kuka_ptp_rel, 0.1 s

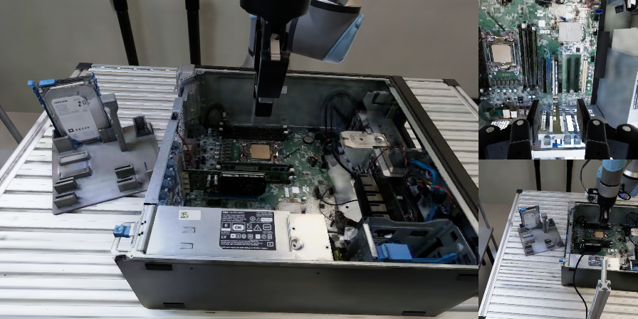R joints 63 -100 114 -106 -89 -115, 433 -64 249, 4 0 -100, 100 -3 4, 40. Camera 763 -112 477, -69 5 -72, 2 100 5

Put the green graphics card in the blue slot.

PTP_REL {A1 0.04, A2 0.05, A3 0.00, A4 -0.05, A5 0.00, A6 0.04}
GRIP(40.0)
